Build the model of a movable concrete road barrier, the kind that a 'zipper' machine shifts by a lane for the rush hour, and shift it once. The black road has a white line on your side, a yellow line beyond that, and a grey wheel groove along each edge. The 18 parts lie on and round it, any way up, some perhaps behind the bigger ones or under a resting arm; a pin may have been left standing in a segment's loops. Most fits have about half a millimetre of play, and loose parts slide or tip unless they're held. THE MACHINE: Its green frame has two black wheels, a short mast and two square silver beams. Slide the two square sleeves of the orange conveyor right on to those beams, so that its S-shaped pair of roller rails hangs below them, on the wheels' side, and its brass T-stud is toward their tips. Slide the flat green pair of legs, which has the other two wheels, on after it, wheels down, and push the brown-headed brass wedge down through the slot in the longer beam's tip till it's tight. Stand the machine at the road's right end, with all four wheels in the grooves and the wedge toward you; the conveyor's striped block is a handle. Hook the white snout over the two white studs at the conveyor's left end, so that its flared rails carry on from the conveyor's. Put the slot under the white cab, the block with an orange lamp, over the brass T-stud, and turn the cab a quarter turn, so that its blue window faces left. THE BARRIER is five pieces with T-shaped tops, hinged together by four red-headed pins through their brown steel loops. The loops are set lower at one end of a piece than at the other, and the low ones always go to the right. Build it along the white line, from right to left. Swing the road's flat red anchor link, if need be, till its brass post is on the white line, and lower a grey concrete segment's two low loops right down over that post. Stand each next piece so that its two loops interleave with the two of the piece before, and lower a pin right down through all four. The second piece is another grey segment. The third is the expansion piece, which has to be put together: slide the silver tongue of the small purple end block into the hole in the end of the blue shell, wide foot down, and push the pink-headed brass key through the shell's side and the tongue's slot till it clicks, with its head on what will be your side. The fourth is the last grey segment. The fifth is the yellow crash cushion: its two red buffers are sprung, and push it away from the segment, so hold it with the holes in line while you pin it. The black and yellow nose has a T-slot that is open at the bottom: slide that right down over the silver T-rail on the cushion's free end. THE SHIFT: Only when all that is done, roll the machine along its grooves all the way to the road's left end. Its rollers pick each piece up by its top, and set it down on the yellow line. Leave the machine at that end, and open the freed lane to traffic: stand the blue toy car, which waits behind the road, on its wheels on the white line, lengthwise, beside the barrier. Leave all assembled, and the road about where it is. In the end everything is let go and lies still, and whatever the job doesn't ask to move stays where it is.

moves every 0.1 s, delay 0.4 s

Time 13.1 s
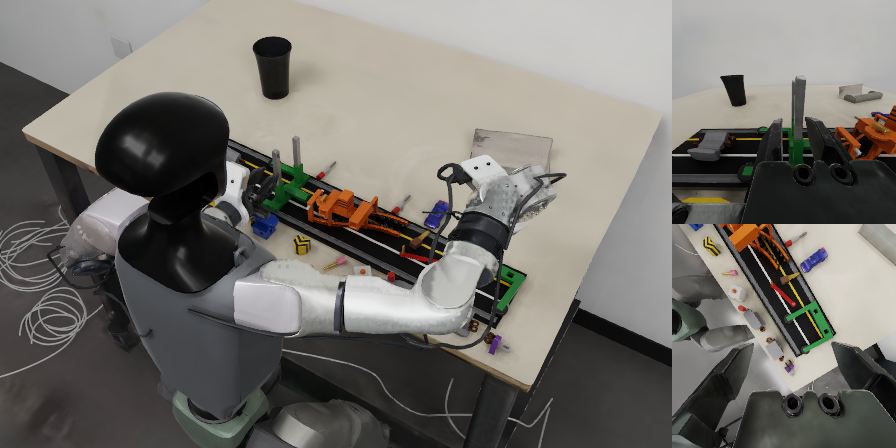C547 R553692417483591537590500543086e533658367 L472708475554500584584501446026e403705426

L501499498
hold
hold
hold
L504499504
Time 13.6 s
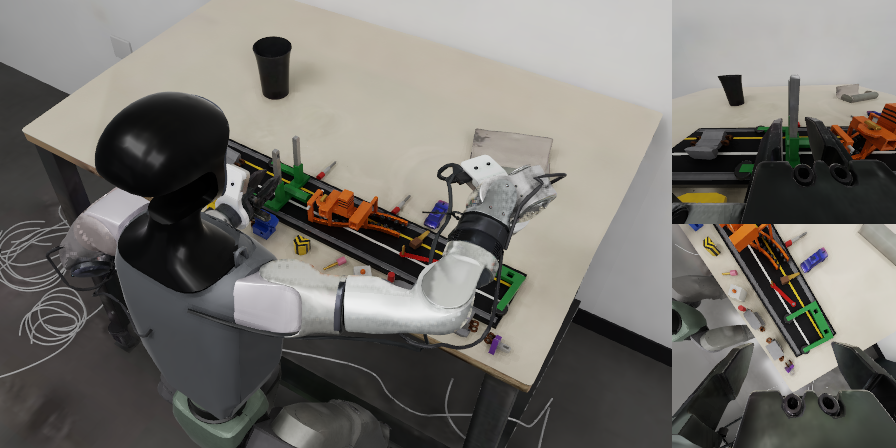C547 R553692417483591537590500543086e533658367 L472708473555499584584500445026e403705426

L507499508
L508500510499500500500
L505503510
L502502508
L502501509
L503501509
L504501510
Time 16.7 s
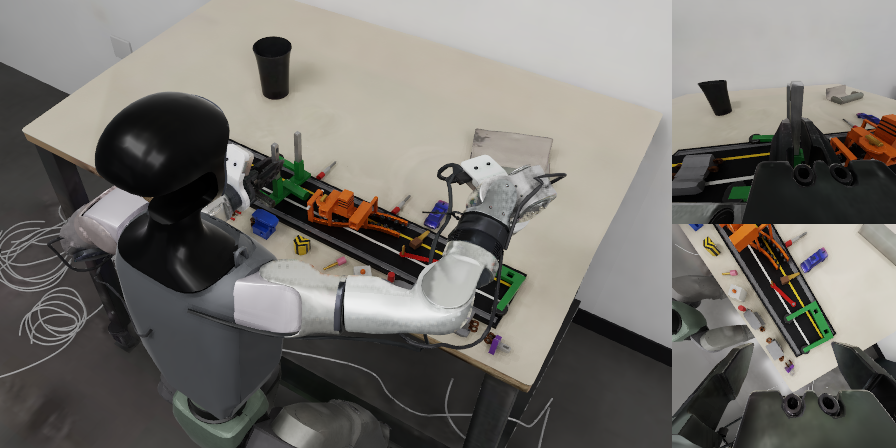C547 R553692417483591537590500543086e533658367 L476704478570501572572501430010e402701431

L499505501
L499506500
L499505500
L500502499
hold
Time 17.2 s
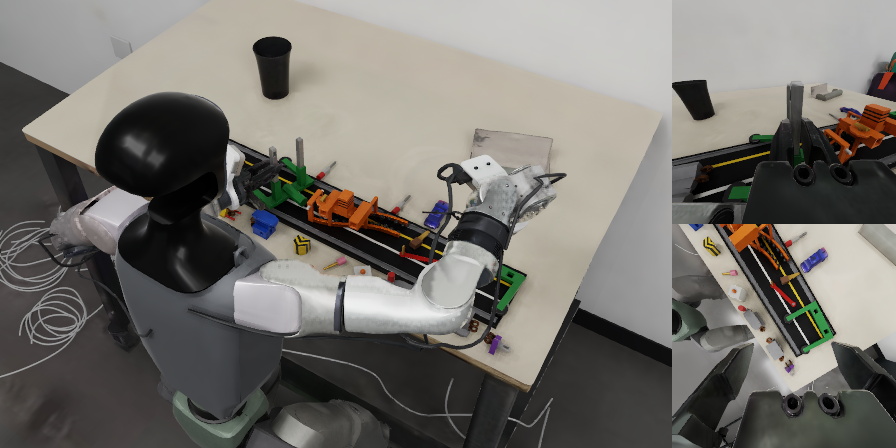C547 R553692417483591537590500543086e533658367 L476706478577500564564499423010e399699431

hold
hold
hold
R492510508502496495479 L500501499500501500514
R485519516505493490479 L500500499500500500512
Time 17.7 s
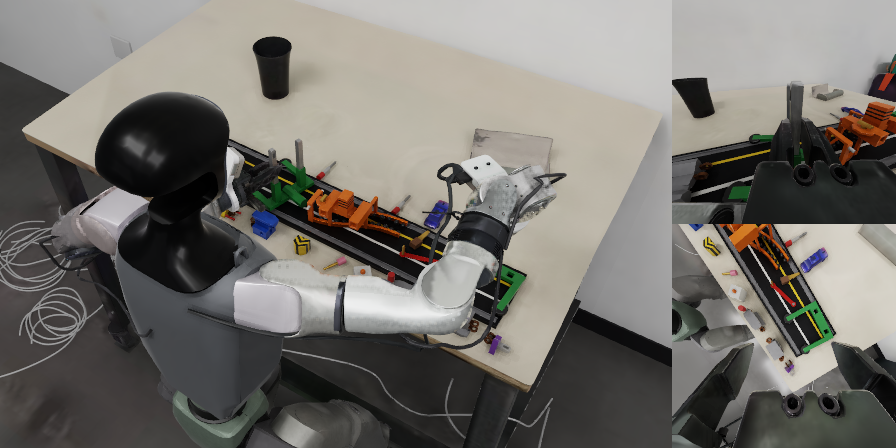C547 R553692417483591537590500543086e533658367 L475707478577499564564499423010e400700430

R480521519506492490487 L500500500500500500509
R479516520506490488488
R478514520504487486489
R474514520501483485484 L490501491
R476513518499482484489 L480500482
R481511513498483485485 L474493473
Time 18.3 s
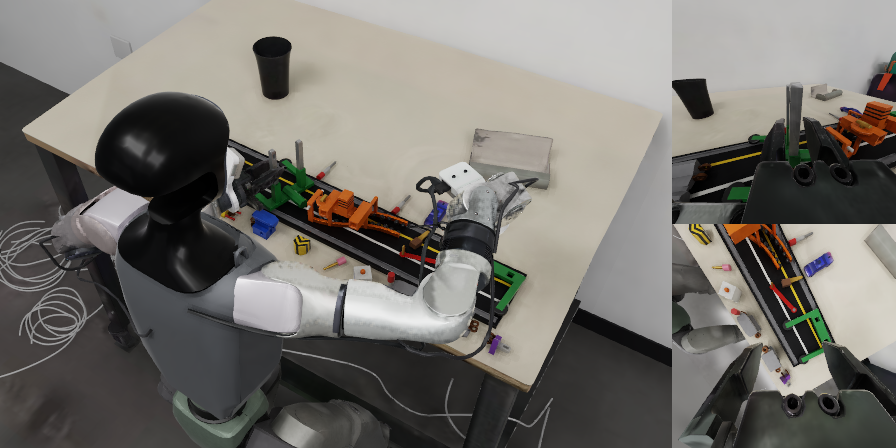C547 R548699423491591540586487550061e533661366 L476707478577499564564499423021e398699429

R484507511498485487490 L475485472502501497500
R488505509498487489494 L478484473503501497500
R488504509498487490500 L478484473503501497500
R488504508498487490500 L477484471502500497500
R487503508498487491500 L478484471502500497500
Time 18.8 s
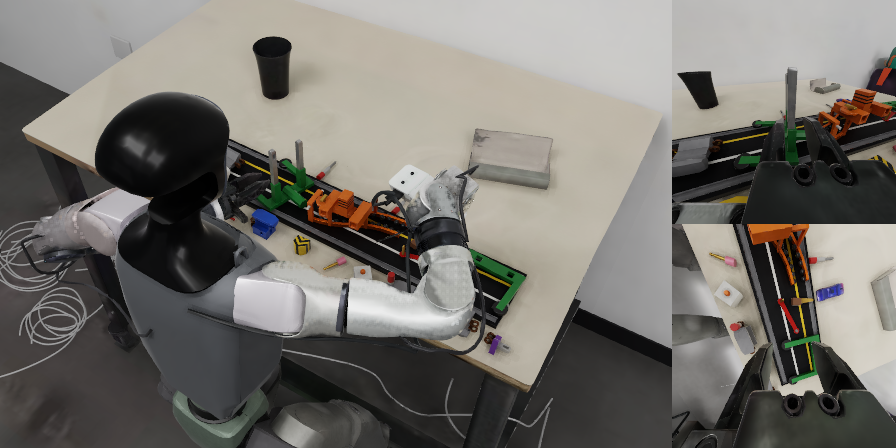C547 R538704430499593538566472570037e533663370 L467709469577503564564499423021e392695425

R485503510497484490500 L487486482502501497500
R483503511496482489500 L496489493502501497500
R482503512496479488500 L500494499
R483502511496479487500 L500498499
R483502511496479488500
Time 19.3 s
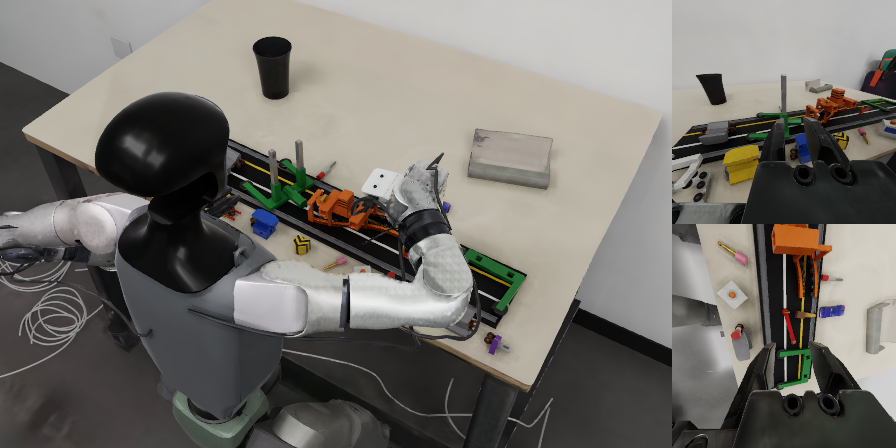C547 R532705434504593535547467582036e533663375 L457705458577501564564499423021e384687418

R483501511496479488500
R484501511496479489500
R484500511496479489500
R485500511496479489500
R486500511497478489500
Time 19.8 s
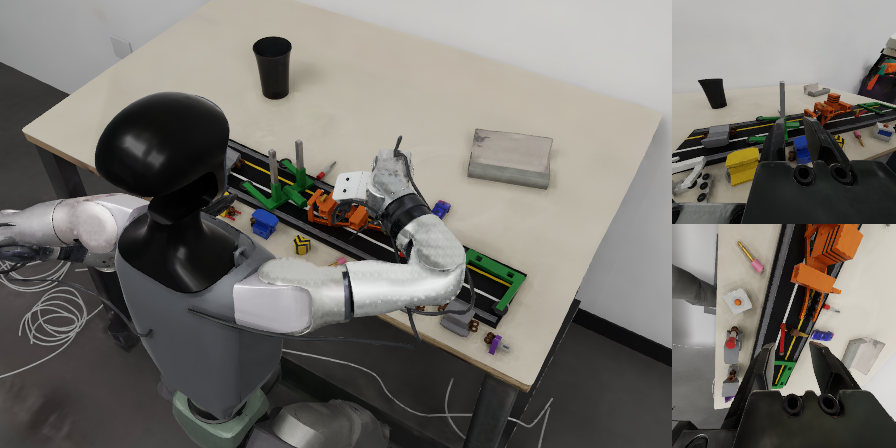C547 R523706440508595532513468594036e532662383 L457704458577499563563499423021e384686417

R487499512497478489500
R487499512497478490500
R487499512497478490500
R488500512497479490500e491488515
R489499512497478490500e490488515
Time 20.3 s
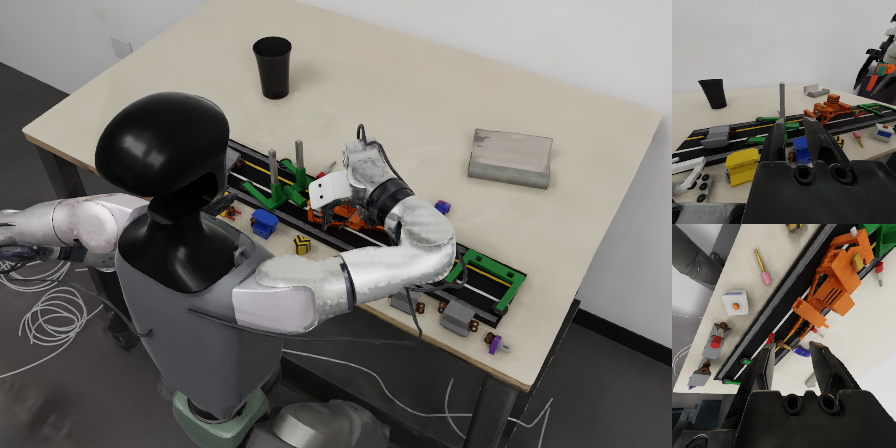C547 R516705445512595530478473594036e529660390 L457703458577499563563499423021e384686417

R490501511496478491500
R490504510495478492500
R491501513496478492500
R496500509498486494500
R497500508498487495500
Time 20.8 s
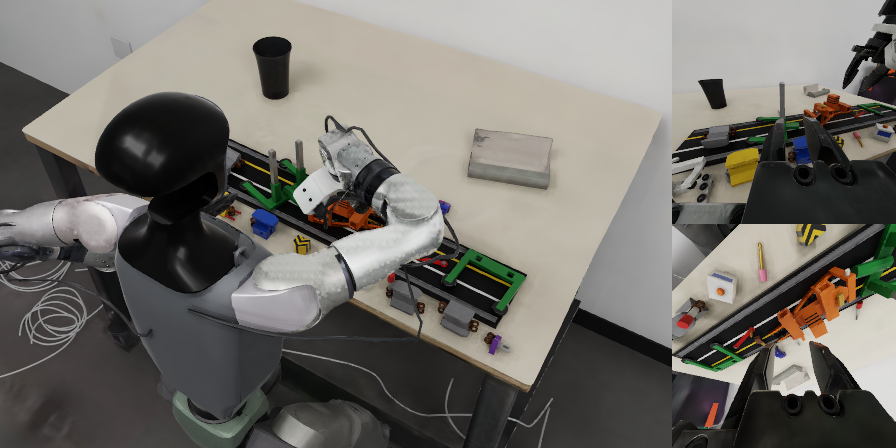C547 R510705450516594530445483582036e525656396 L457703458577499563563499423021e384686417

R498500508499488495500
R496499510499486494500
R499499506499491496500
R499500506499491496500
R499500507499490496500
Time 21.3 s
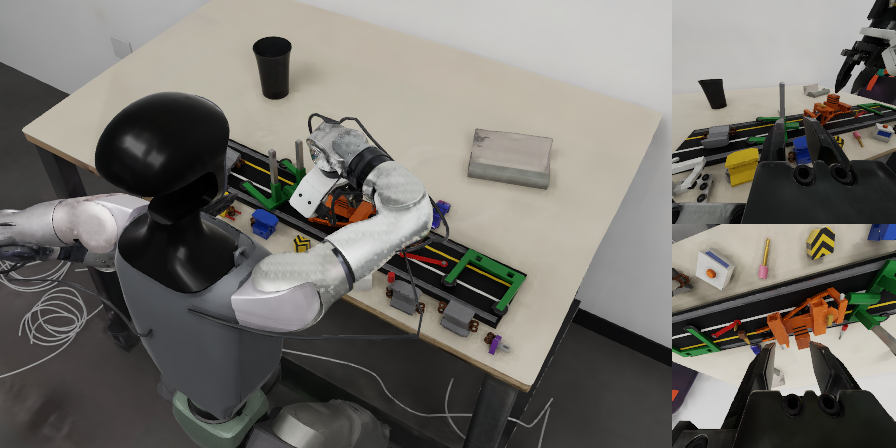C547 R506705454516594530425491566036e522655401 L457703458577499563563499423021e384686417

R498500509498488495500
R499500507498490496500
R501500504499494497500
R502499502
R501499501
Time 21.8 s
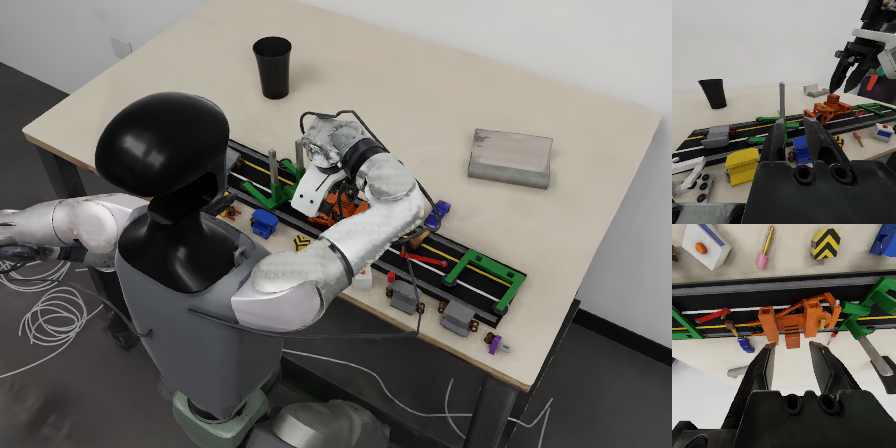C547 R505705457516594531415497553036e519655404 L457703458577499563563499423021e384686417

R501499501
R501499501
hold
hold
hold
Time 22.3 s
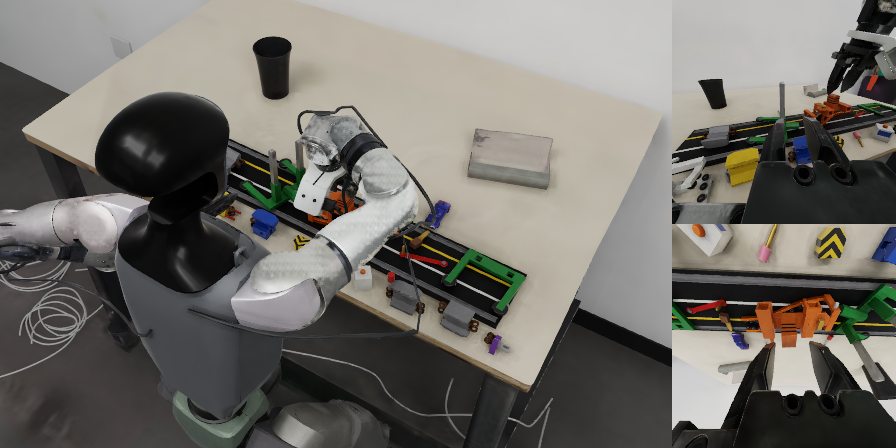C547 R505705458517594531413500549036e518655405 L457703458577499563563499423021e384686417

hold
R501507501
R503513502499500500500
R504517502
R504516501
R503511500
R502509500
R502509500
R501511499
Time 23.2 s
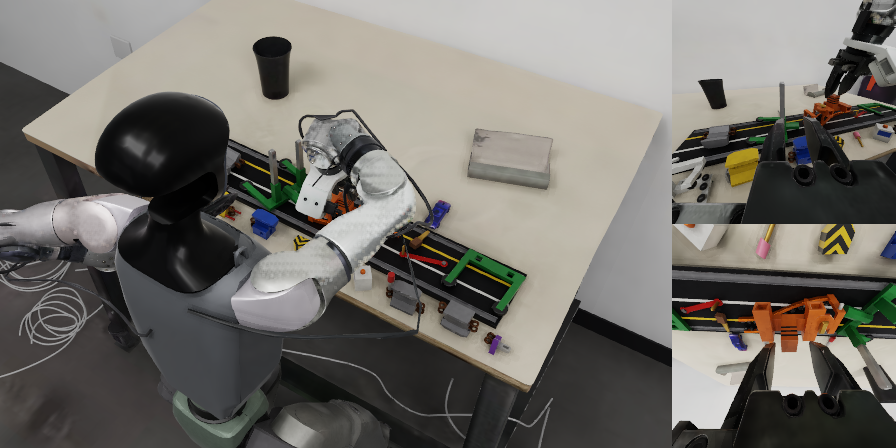C547 R506709459517594531412500548036e517656406 L457703458577499563563499423021e384686417

R502511499
R502511500
R501508500
R501506500
R501505498
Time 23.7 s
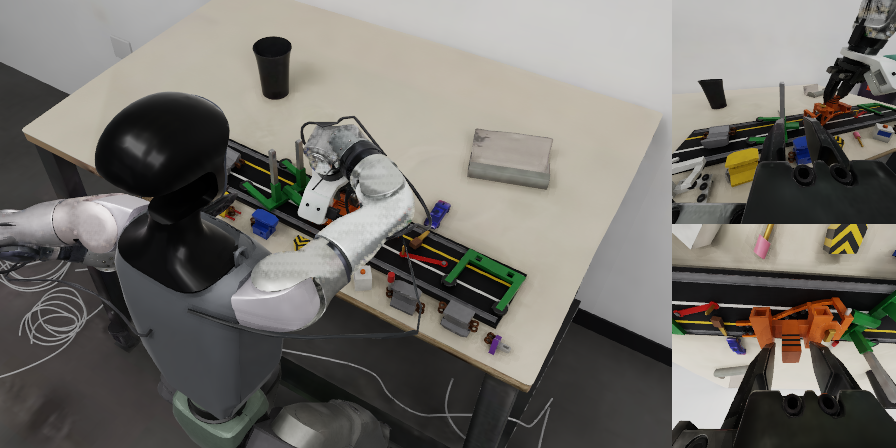C547 R506713460517594531412500548036e517658406 L457703458577499563563499423021e384686417

R500505498
R500505497
R500505497498500501464
R500504497498500501464
R501503497498500500478
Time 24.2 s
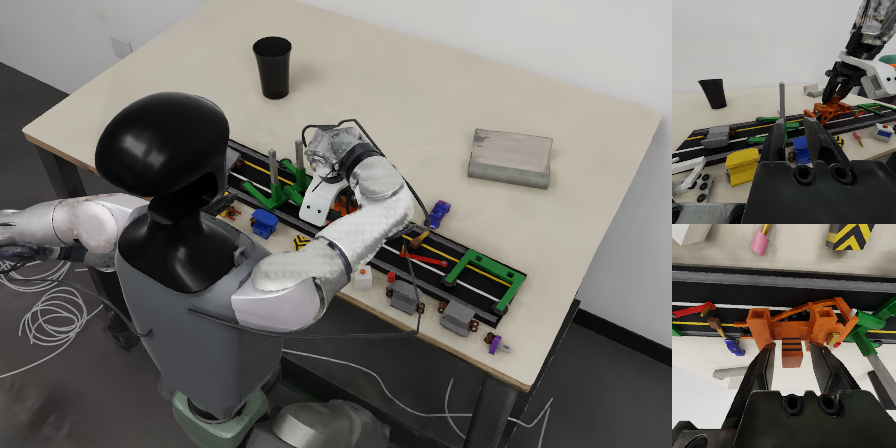C547 R506714460517593531412500548036e517659407 L457703458577499563563499423021e384686417

R499502499499500501483
R499502499499500501483
R499501499500500501483
R499501499
hold
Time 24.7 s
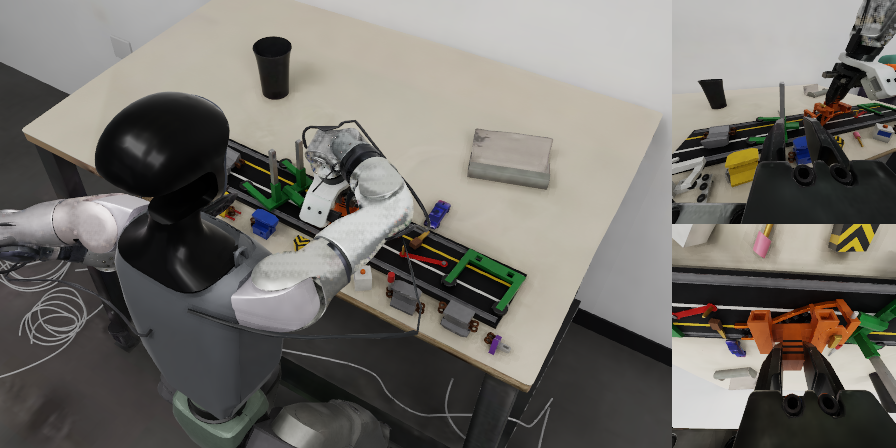C547 R507714460517594530412501548018e517659407 L457703458577499563563499423021e384686417

hold
hold
hold
hold
hold
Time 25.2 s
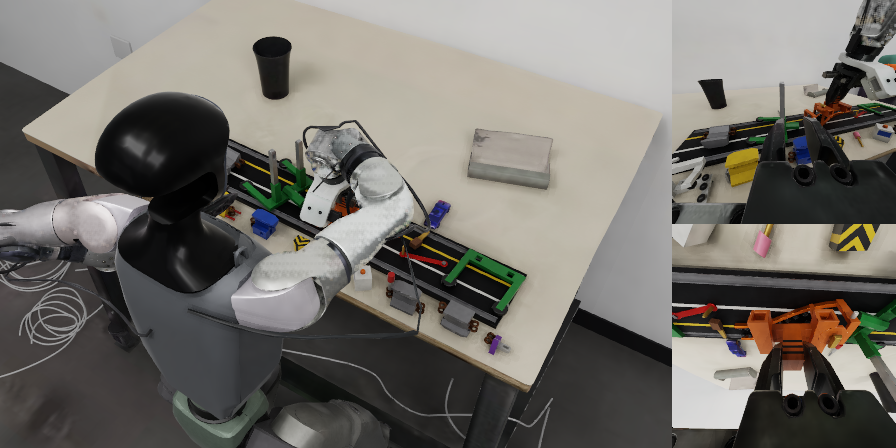C547 R507714460517594530413501549018e517659407 L457703458577499563563499423021e384686417

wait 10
R498488498499502502490
R497474497500504504490
R494467494500510509490
R492463495503514512490
R492464496504517514490
R490464496504516515490
R489465498503515516490
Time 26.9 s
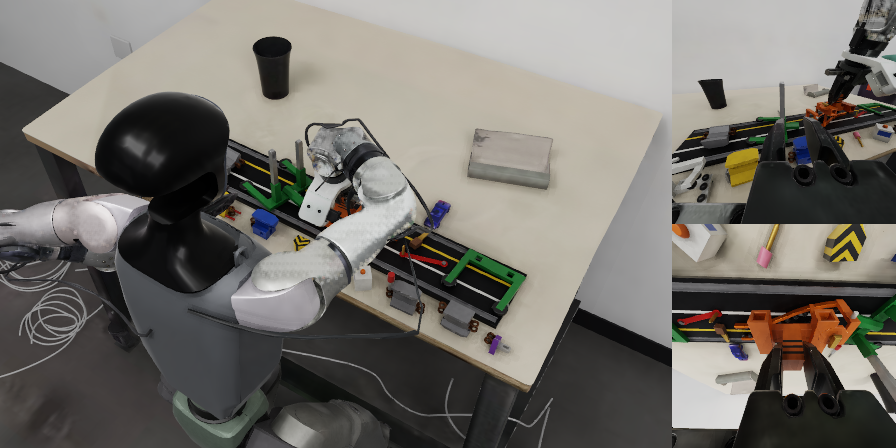C547 R506711457512595527415496552018e518658405 L457703458577499563563499423021e384686417

R490465499503515517490
R489466501503514518490
R490467502503514518490
R488469503502513518490
R489470503501513519490
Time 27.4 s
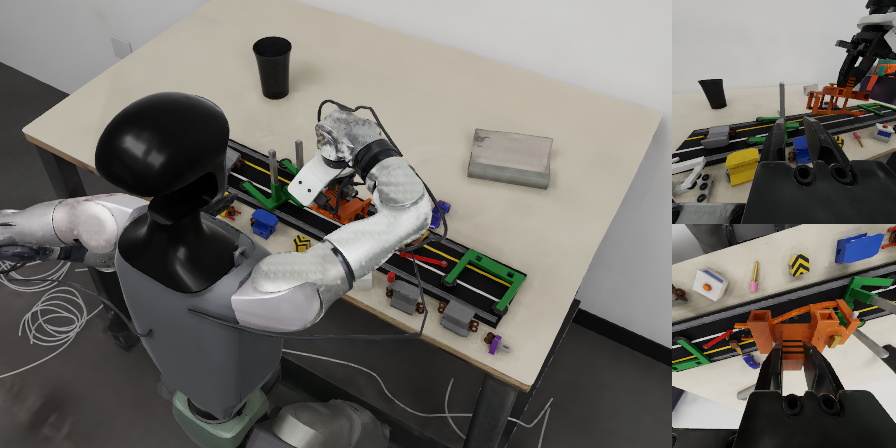C547 R502701454496596526433478571018e523655400 L457703458577499563563499423021e384686417

R488472505500512520490
R489472506500512520490
R489473508499512520490
R488474508499512520490
R487475510498512520490
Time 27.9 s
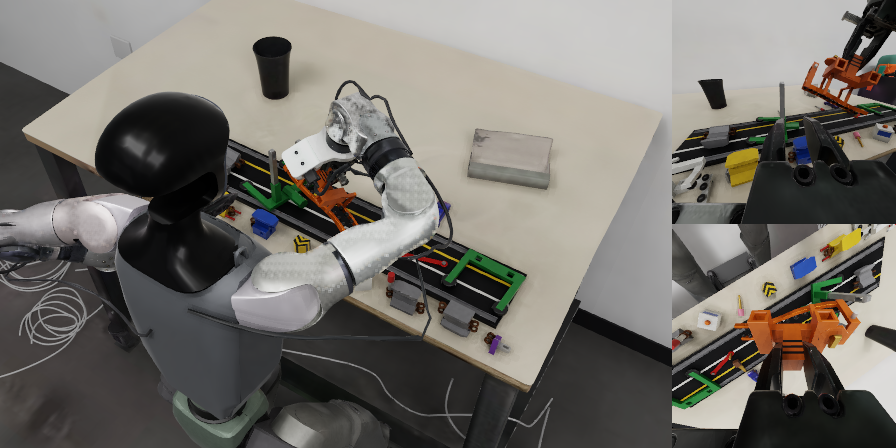C547 R497692454474592529457462582018e524654397 L457703458577499563563499423021e384686417

R485476511498511520490e496495505
R484477513497511520490
R485479513497511520490
R484481514496511519490
R484480515497511520490
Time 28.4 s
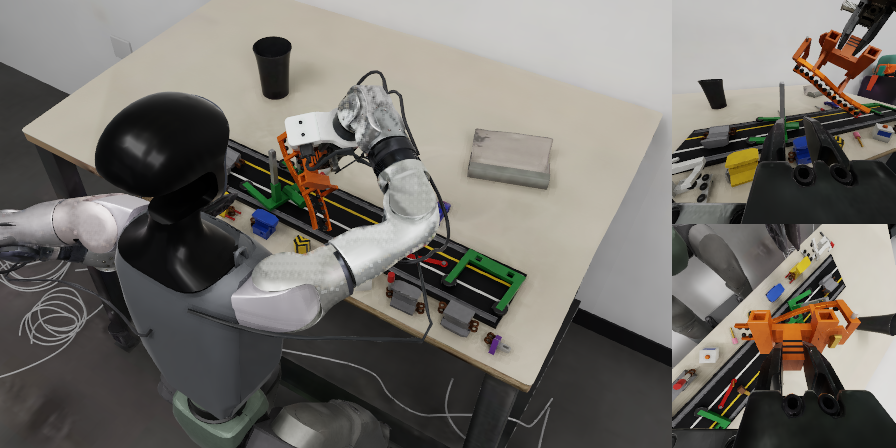C547 R493686457454583531485458589018e524655398 L457703458577499563563499423021e384686417

R483482516496511519490
R484483516496512519490
R483484517496512519490
R483486517496513519490
R483488518496513519490
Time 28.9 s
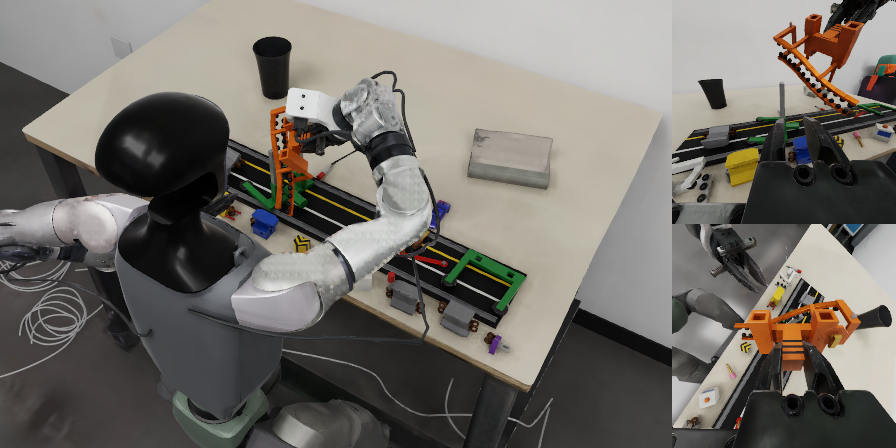C547 R486682462438570535513465593018e522656401 L457703458577499563563499423021e384686417

R484489518496513518490
R484490518497513518490
R485491518498514517490
R488494517498515516490
R489495516499515515490
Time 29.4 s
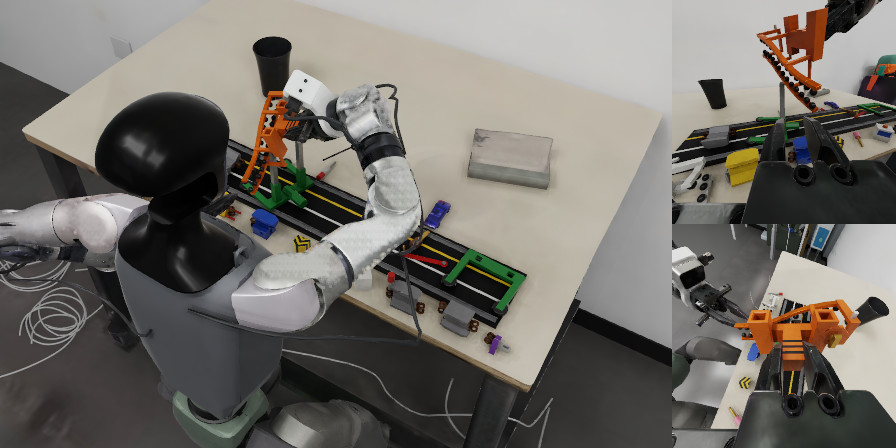C547 R480682470429555544540480589018e519661405 L457703458577499563563499423021e384686417

R496498513501516513490
R501498509503514511490
R503495506504510508490
R502493504505505504490
R500492503505502502490
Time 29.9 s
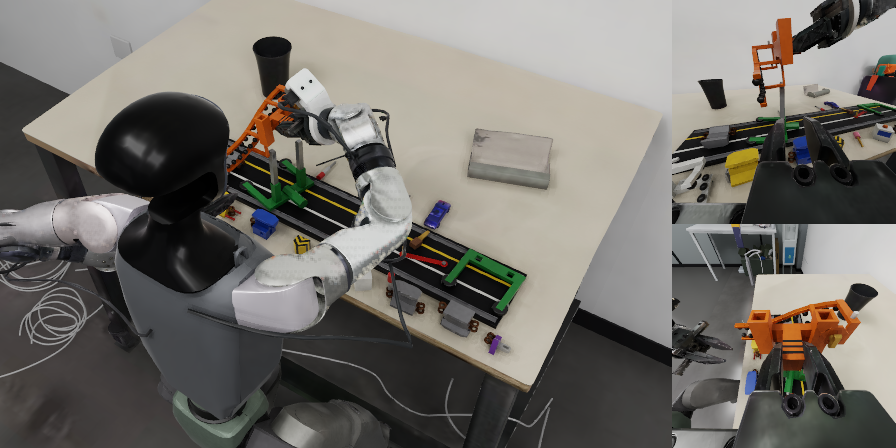C547 R477686477432543560565497576018e517667406 L457703458577499563563499423021e384686417

R498493501505500501490
R498493501505500501490
R498493501505499500490
R499493501505499500490
R499493501505499500490
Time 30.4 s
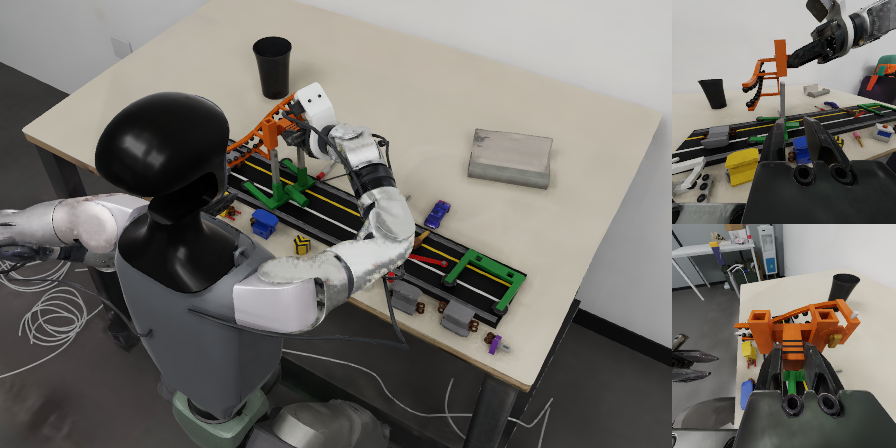C547 R479691479438539568574502567018e518673404 L457703458577499563563499423021e384686417

R498492501505498499490
R497489501504498499490
R497488501504497499490
R496487501504497499490
R497487501504498499490
